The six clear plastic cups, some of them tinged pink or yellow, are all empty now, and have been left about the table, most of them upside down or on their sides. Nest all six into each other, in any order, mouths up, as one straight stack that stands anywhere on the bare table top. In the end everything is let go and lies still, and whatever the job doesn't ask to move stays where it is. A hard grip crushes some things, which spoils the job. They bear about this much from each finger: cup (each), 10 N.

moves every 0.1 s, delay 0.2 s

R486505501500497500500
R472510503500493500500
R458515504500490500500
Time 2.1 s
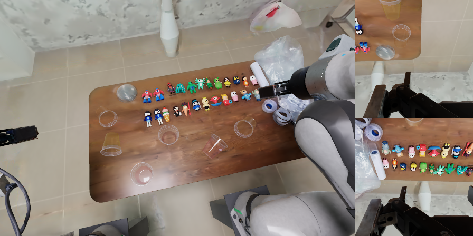C566 R572617327492590543403503475087e593571180 L396613287488588546403498477088e447572146

R462512504500491501500
R458513505500490502500
R456513505500490502500
R451514506500488502500
R460511504500490502500
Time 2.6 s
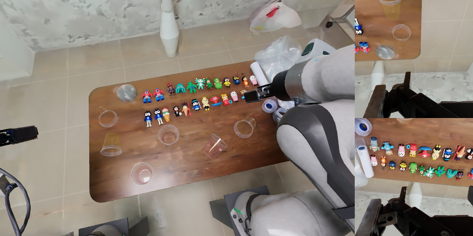C566 R562622327489590542406504466087e596569183 L396613287488588546403498477088e447572146

R459512504500489502500
R458512504500489502500
R452514505500487502500
R461511503500489502500
R460513504500488501500
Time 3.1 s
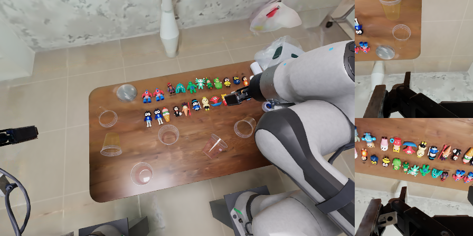C566 R548626329483590540411504455087e600564190 L396613287488588546403498477088e447572146

R458513505500487501500
R452514505500486502500
R461510504500489502500
R459511505500488501500
R457510506500487501500
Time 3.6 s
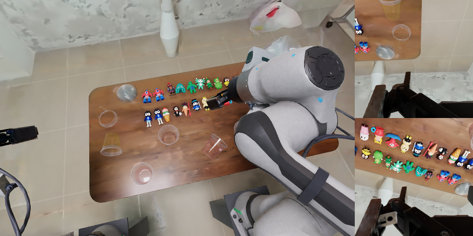C566 R534632329477590538418503443087e601558199 L396613287488588546403498477088e447572146

R451511506500486501500
R460508506499489502500
R458509506499489501500
R457510508499488501500
R452511508500486502500
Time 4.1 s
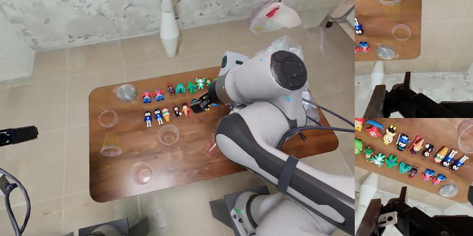C566 R520637330472590535426503433087e599552211 L396613287488588546403498477088e447572146

R460508507500489502500
R459510507499488502500
R458511508499488502500
R453512508500486502500
R461509508500489501500
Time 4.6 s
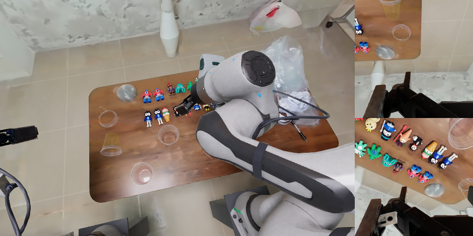C566 R507642331468590530435503424087e594548222 L396613287488588546403498477088e447572146

R459510508500489501500
R457511509500488501500
R452512509500487502500
R461509508500489502500
R460510509500489501500
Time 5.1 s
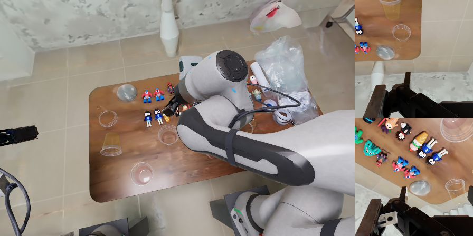C566 R495647332464590526445502417087e588545233 L396613287488588546403498477088e447572146

R458511509500488501500
R452512509500487502500
R461509508500490502500
R459511509501490501500
R457512509501489501500
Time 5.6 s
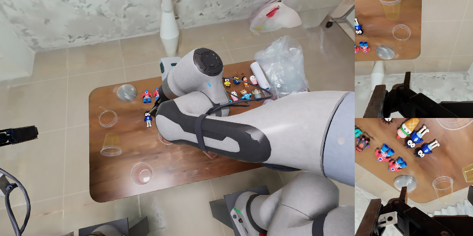C566 R479652333460590519459501409087e577545244 L396613287488588546403498477088e447572146

R452512509501487502500
R461509508500489502500
R459511509500489501500
R457512508500488501500
R452512507499487501500
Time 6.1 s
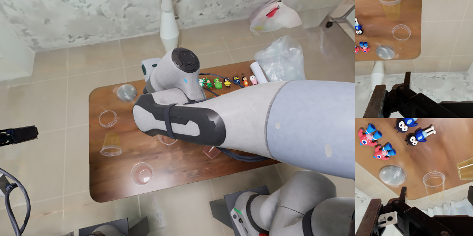C566 R466657334457589514470501405087e565547251 L396613287488588546403498477088e447572146

R460509505499489501500
R457510505499489502500
R455512504499488502500
R450513504499486502500
R460509504499489502500
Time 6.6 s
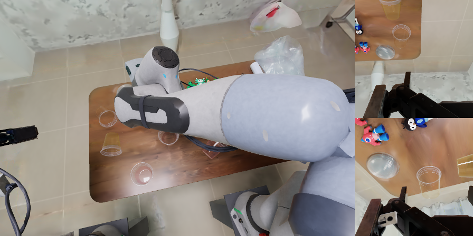C566 R453662336456589509482502402087e554551257 L396613287488588546403498477088e447572146

R458510506499489502500
R457511506498488502500
R452512506498486502500
R461509506498489502500
R458511508498489503500
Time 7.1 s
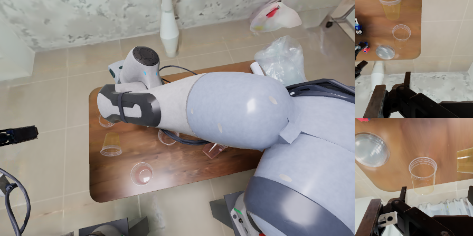C566 R439667336456590503496502400087e543557262 L396613287488588546403498477088e447572146

R457512507498488503500
R455512506498487503500
R460509506498489503500
R465510506498491502500
R471510506499492502500
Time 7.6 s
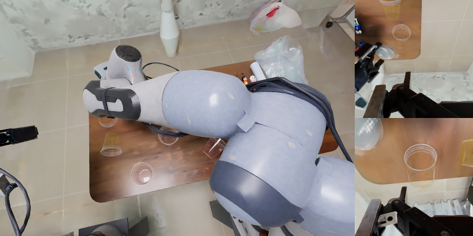C566 R427672337455589497508501400087e535564268 L396613287488588546403498477088e447572146

R475510505499493502500
R479508504499493502500
R483506503499494501500
R486504503499494501500
R487503503499495501500
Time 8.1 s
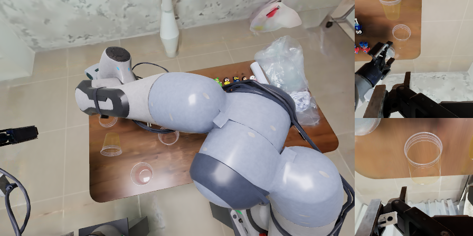C566 R417677338455589493516500401087e528572273 L396613287488588546403498477088e447572146

R488502503499495501500
R489503502499495501500
R490502502499495501500
R493501502499495501500
R495499502500496501500
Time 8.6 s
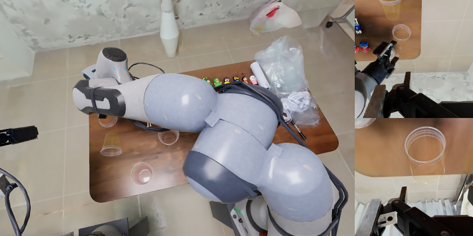C566 R413680338455589491518500402087e526576274 L396613287488588546403498477088e447572146

R497498502500496501500
R498497501500497501500
R498496501499497500500
R498496501
R498497501
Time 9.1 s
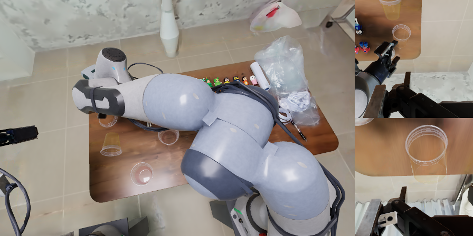C566 R412681339454589491520500402087e525577275 L396613287488588546403498477088e447572146

R499499501
hold
R500502499
hold
hold
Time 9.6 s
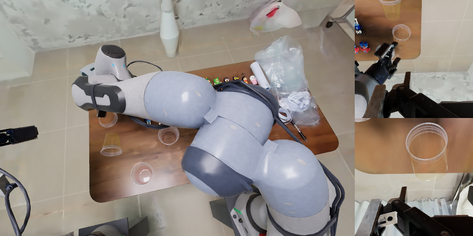C566 R412680339454588489522499402087e525578276 L396613287488588546403498477088e447572146

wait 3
R494508501
R488518502
R488524502
R490528503
R493528503501501501482
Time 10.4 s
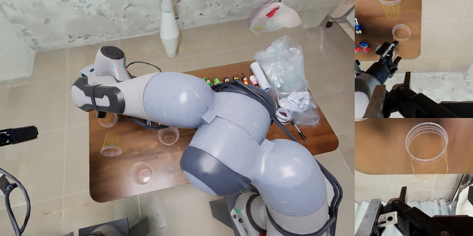C566 R410682339455588488523499403087e524579277 L396613287488588546403498477088e447572146

R495525504502501501482
R496521504502501502483
R496519504
R496515504
R497514504
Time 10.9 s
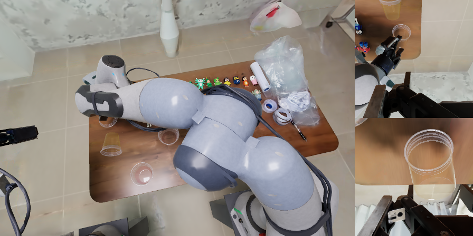C566 R409692339456589488523498403070e521585279 L396613287488588546403498477088e447572146

R497512504
R496512503
R496511503
R496510503
R496510503
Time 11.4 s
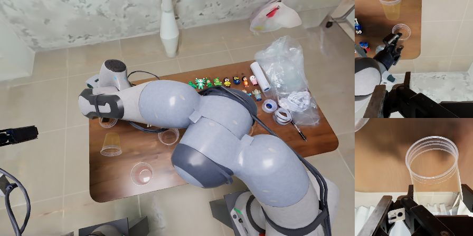C566 R409697339456589488523499403070e520587280 L396613287488588546403498477088e447572146

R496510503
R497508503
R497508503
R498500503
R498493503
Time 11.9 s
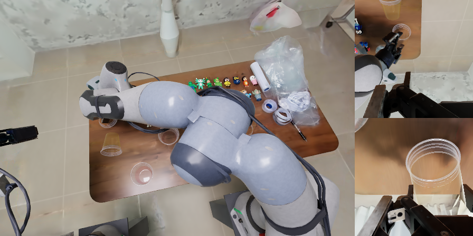C566 R409699339456589488523499403070e520589281 L396613287488588546403498477088e447572146

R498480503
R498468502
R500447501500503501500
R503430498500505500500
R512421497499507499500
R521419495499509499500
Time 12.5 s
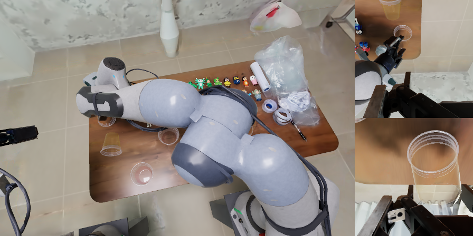C566 R407691340454588490523501403070e521586280 L396613287488588546403498477088e447572146

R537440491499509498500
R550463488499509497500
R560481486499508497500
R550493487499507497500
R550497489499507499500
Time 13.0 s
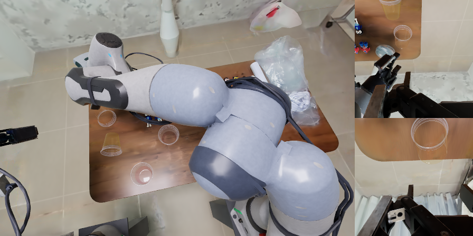C566 R410667342452587493518501402070e528574275 L396613287488588546403498477088e447572146

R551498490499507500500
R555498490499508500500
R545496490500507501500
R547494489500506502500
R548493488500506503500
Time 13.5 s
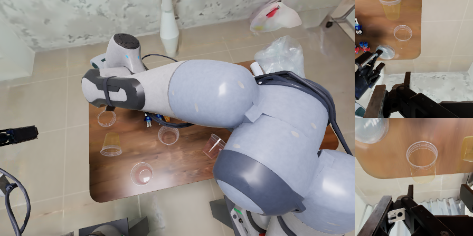C566 R428667340456589495511500401070e538564271 L396613287488588546403498477088e447572146

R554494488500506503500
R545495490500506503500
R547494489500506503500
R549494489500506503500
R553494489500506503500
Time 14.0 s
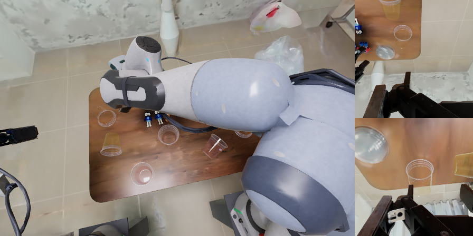C566 R442667339455589496507499400070e546557266 L396613287488588546403498477088e447572146

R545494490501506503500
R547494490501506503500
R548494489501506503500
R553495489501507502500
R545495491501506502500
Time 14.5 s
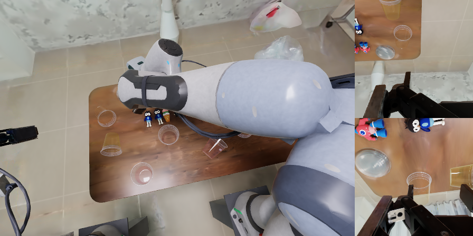C566 R457666338455589498503499400070e554552262 L396613287488588546403498477088e447572146

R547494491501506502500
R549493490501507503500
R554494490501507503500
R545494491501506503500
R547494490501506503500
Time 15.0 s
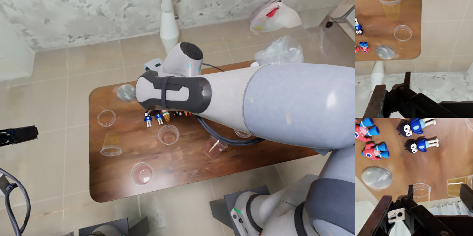C566 R471667337455590500498499400070e561549257 L396613287488588546403498477088e447572146

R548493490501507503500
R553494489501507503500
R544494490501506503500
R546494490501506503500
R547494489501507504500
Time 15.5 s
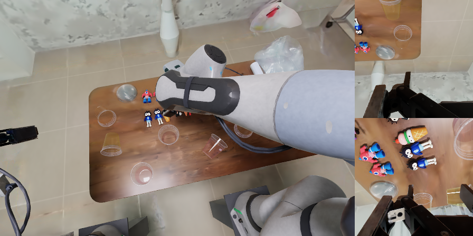C566 R486667336456590502494499400070e568546252 L396613287488588546403498477088e447572146

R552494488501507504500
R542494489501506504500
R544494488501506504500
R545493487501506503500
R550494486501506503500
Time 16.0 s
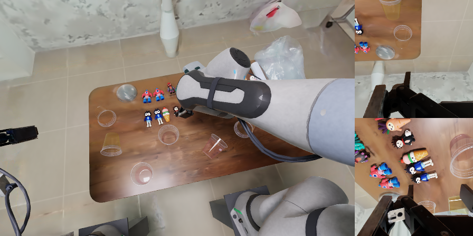C566 R502666336456590505488499401070e575545246 L396613287488588546403498477088e447572146

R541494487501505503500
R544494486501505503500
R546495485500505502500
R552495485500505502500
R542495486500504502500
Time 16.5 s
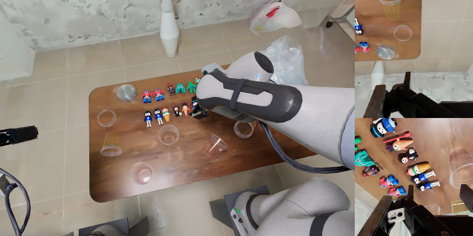C566 R515666335455589508482500402070e582545240 L396613287488588546403498477088e447572146

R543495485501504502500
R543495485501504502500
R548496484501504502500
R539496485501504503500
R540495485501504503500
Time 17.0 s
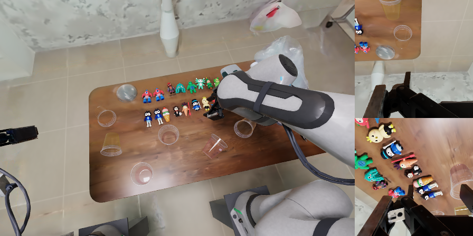C566 R531666334456589510478500403070e587545233 L396613287488588546403498477088e447572146

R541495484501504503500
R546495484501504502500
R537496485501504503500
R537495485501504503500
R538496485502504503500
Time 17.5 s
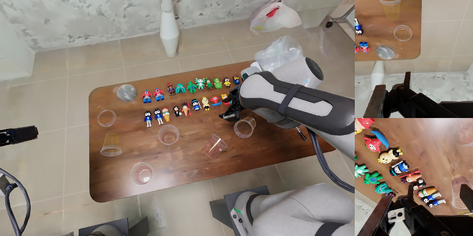C566 R547666333457590511473499404070e590546227 L396613287488588546403498477088e447572146

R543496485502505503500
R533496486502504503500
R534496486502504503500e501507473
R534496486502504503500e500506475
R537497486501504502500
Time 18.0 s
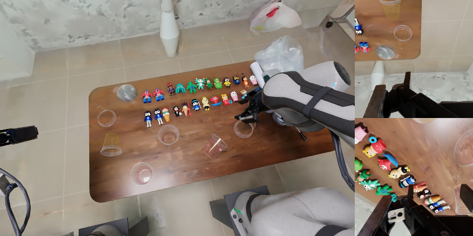C566 R562666332457589514468499405070e591547221 L396613287488588546403498477088e447572146

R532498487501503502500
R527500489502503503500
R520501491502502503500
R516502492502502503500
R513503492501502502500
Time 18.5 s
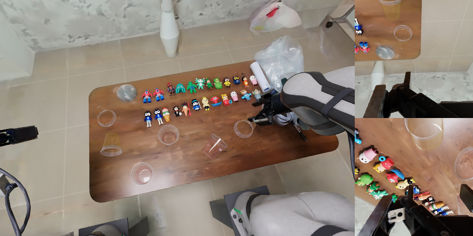C566 R575666330458590515465499406070e590548218 L396613287488588546403498477088e447572146

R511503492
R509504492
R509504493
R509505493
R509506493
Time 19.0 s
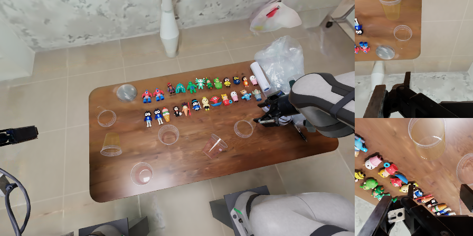C566 R581667329458589517463500407070e591548218 L396613287488588546403498477088e447572146

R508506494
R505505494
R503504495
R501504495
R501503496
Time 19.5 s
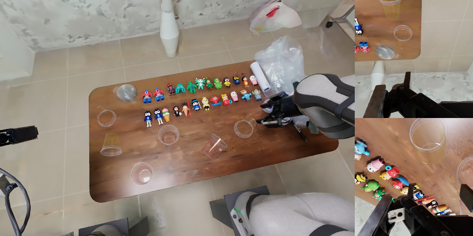C566 R583668329457589517463500407070e591548218 L396613287488588546403498477088e447572146

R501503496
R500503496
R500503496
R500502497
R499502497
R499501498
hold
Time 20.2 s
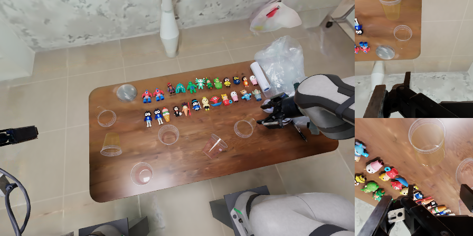C566 R584668328457589517463499407070e591548218 L396613287488588546403498477088e447572146

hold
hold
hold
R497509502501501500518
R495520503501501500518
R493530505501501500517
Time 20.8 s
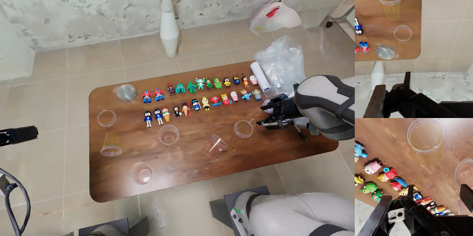C566 R584669328457589516463499407070e591548218 L396613287488588546403498477088e447572146

R490537507
R489541509
R490542511
R494536510 L505513504497500499500
R497529509 L510527509493501498500
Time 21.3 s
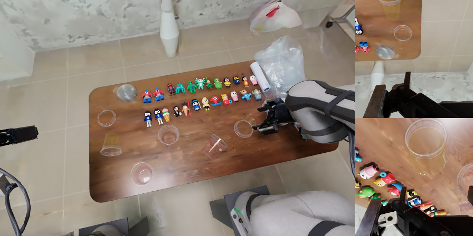C566 R581678327455588518463500407087e593547226 L396613287488588546403498477088e447572146

R500522509 L515539513490501498500
R501513510 L515535514492500498500
R501511510501502500482 L516536517491500497500
R500511510501502500482 L517537518491500497500
R500513510501502499483 L520541518489500496500
